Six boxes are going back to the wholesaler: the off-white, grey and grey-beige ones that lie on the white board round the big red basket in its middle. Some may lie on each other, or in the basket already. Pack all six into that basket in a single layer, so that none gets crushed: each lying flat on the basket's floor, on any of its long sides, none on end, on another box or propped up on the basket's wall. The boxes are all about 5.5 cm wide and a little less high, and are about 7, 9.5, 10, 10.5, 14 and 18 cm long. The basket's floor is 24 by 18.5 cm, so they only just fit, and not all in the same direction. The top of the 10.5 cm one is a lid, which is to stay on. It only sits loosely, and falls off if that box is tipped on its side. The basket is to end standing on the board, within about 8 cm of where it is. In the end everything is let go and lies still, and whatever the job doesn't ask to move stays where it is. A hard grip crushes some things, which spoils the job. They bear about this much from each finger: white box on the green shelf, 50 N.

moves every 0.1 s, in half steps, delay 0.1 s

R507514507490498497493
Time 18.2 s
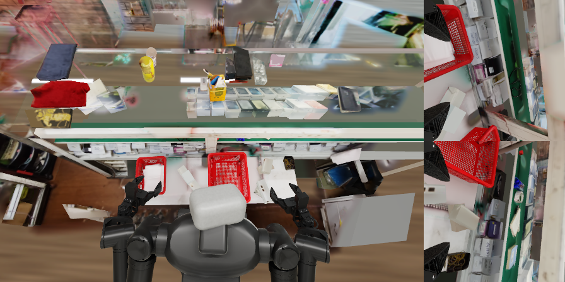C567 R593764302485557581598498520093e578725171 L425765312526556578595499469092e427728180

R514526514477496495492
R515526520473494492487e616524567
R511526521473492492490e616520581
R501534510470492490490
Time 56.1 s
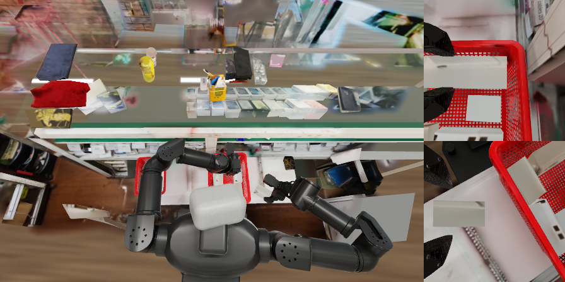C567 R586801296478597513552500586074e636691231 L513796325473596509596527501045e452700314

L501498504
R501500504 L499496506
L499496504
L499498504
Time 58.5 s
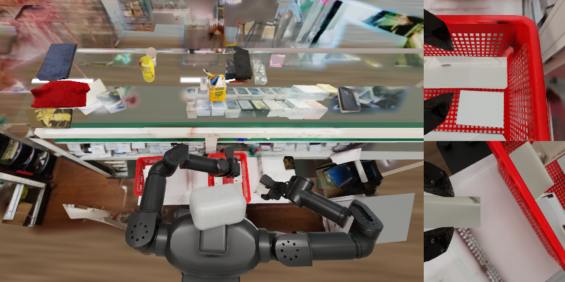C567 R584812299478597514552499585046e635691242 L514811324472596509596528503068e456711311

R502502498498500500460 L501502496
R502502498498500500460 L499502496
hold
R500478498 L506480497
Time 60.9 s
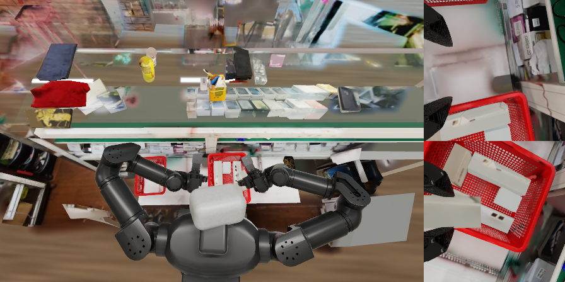C567 R548780311491596525592499539045e627688269 L479783317499594535599507485079e405681303

R437534512498528500490 L444500489505506493500
R464524505498516500490 L462502489
R470526502498514500490 L467502492502500498500
R471528510500520500490 L471500494503504496500
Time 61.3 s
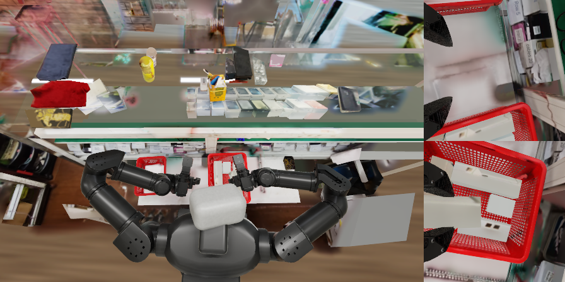C567 R538786313495596526597499523045e620695279 L471783315504592538598504482079e394680294

R468530504498518500490 L464502491501502496500
R482518500498510500490 L477500495
R486516502500508502490 L483500496502500500500
R487516506500510502490 L485498496504504497500e471514464
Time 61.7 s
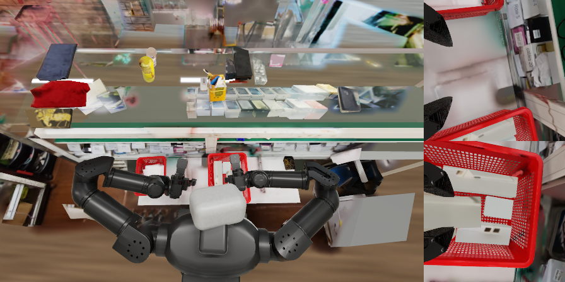C567 R534790315497597526599499512045e616699284 L466783314506592540598502480079e387680286

R486516504500508500490 L483500494e468516458
R488514502500506500490 L483500496
R490510501500506500490 L490500499
R492508503 L492500499502500498500
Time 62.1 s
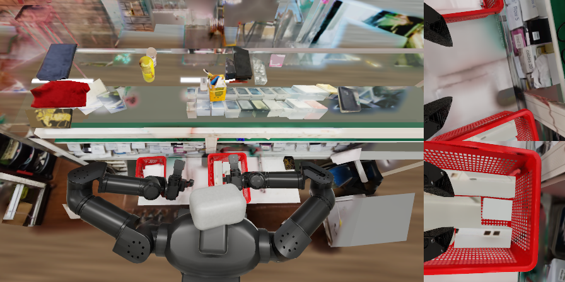C567 R531793315499597526600500507045e613702285 L463783313508591541598501478079e383682281

R490508503500506500490 L492500499
R490508503500506500490 L489500495
R490508503500504500490e488498514 L492498497500502498500
R495504505e491490511 L496500499
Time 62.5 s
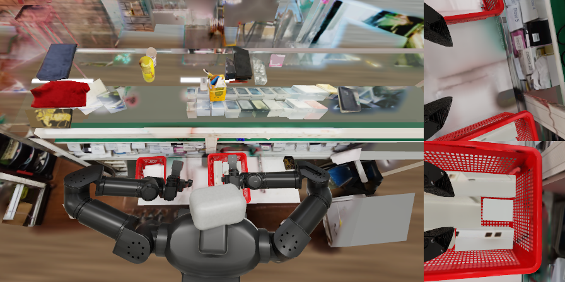C567 R530795315500597525600499503045e611704287 L461783313509591541597500478079e381683277

hold
hold
R498498502
R496498503
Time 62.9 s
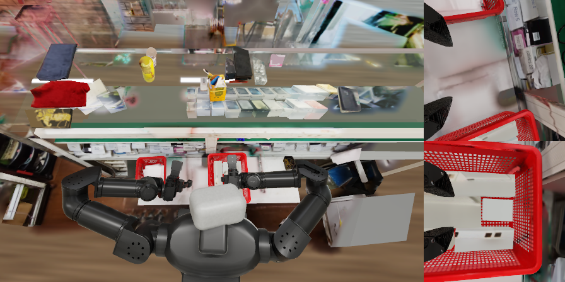C567 R530796316500597526600499502045e610703288 L461783313510591541597500477079e380683276

hold
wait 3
R500516502
R500532502500500502490
R504540497
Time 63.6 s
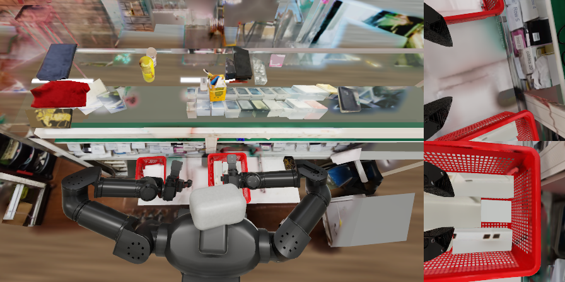C567 R529797317500597526600500502045e610704288 L461783313510591541597500477079e380683276

R503540496
R501538496
R501538496
R503534496
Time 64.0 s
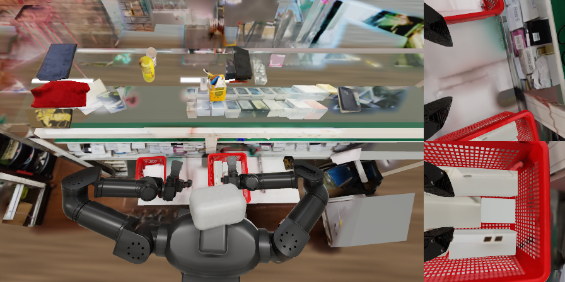C567 R529804317499597526600500502045e609707288 L461783313510591541597500477079e380683275

R503530496
R502524498
R502520498
R500512498500500500514
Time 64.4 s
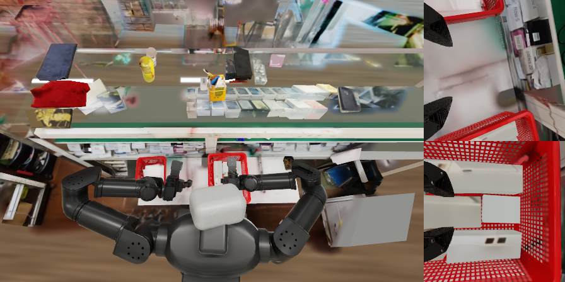C567 R530810316499597526600500502045e608709288 L461783313510591541597500477079e380683275

R499506496500500500513
R500502498500500500511
R500502498500500500505
hold
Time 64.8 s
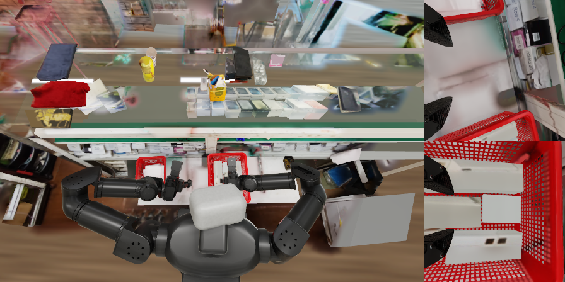C567 R530810317499597526600500502056e608709288 L461783313510591541597500477079e380683275

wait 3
R499482496
R501462494
R501442494
R499436496
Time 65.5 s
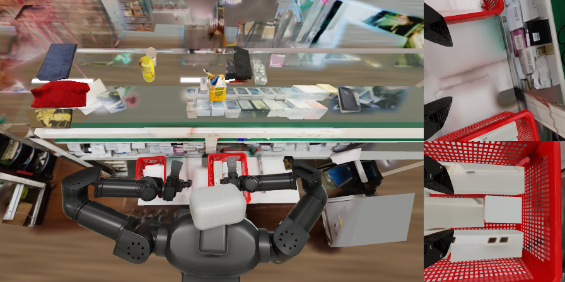C567 R530806315499597526600500502057e609708287 L461783313510591541597500477079e380683275

R497434496500500500510
R497434496500500500510
R498432498502500502514e515480494
R497432496502500502510e513478494
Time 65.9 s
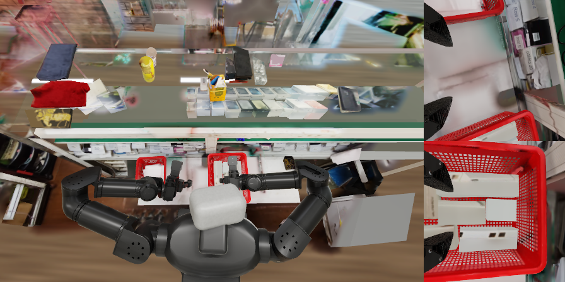C567 R530794313500597525600500502066e611703287 L461783313510591541597500477079e380683275

R497434496502500500513
R496434499502500500509
R498460500502500500506
R501484504
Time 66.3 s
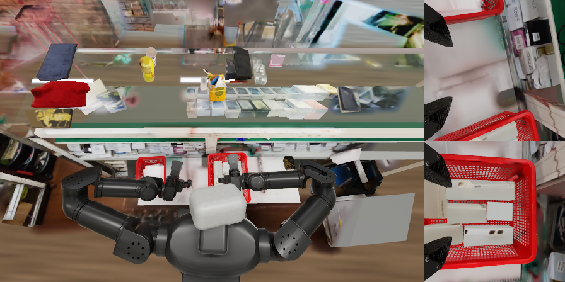C567 R529783312500597525600500502078e613699286 L461783313510591541597500477079e380683275

hold
hold
hold
hold
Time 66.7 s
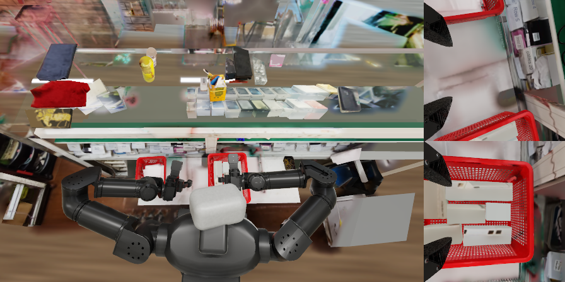C567 R529781312500597526600500502080e613698286 L461783313510591541597500477079e380683275

hold
hold
hold
hold
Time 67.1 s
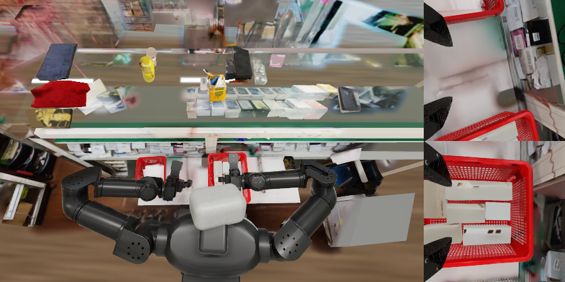C567 R529781312500597526600500502080e613698286 L461783313510591541597500477079e380683275

hold
hold
hold
hold
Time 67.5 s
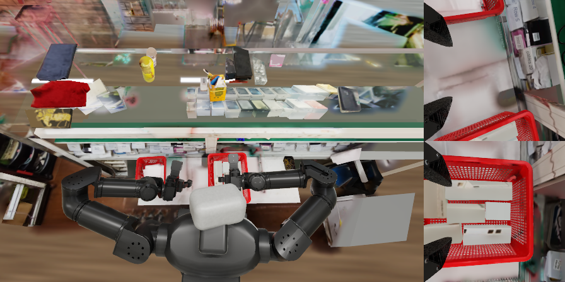C567 R529781312500597526600500502080e613698286 L461783313510591541597500477079e380683275

done
